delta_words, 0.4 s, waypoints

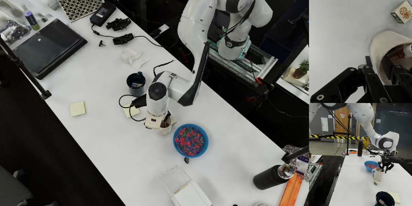R 13 1099 443, 0 100 0, 87 0 50, 25. Camera 1188, 0 89 46, 100 0 0

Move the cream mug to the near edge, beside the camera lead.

R away 1 tipaway 0 close 25
